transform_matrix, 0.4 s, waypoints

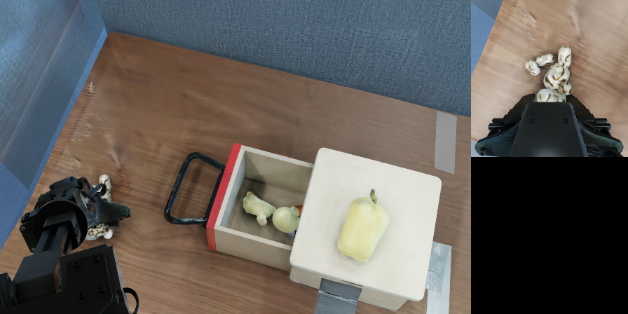R 263 187 22, 22 13 -97, 49 -87 -1, 35. Camera 67 -74 776, 41 14 -90, 33 -94 0
matrix: 0.845 0.486 0.224 0.263 0.468 -0.874 0.133 0.187 0.261 -0.008 -0.965 0.022; gripper: 0.035

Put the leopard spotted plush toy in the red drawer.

matrix: 0.703 0.711 -0.005 0.302 0.707 -0.699 -0.107 0.071 -0.079 0.072 -0.994 0.126; gripper: 0.000
